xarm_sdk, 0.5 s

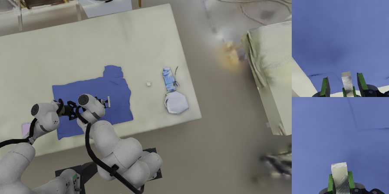R 492 -54 117, 0 0 -100, -100 -1 0, 22. L 487 90 170, -1 -38 -93, 100 -5 1, 47. Camera 257 -378 1449, 17 -4 -98, -22 -98 0
right.set_servo_cartesian([492.5, -54.1, 116.9, 179.9, -0.3, -89.3])
right.set_gripper_position(215)
left.set_servo_cartesian([487.0, 89.9, 169.7, 179.6, 22.1, 87.2])
left.set_gripper_position(451)

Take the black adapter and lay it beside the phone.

right.set_servo_cartesian([491.4, -29.9, 115.1, 179.9, -0.3, -90.2])
right.set_gripper_position(78)
left.set_servo_cartesian([490.3, 53.8, 164.9, 180.2, 22.0, 89.9])
left.set_gripper_position(458)
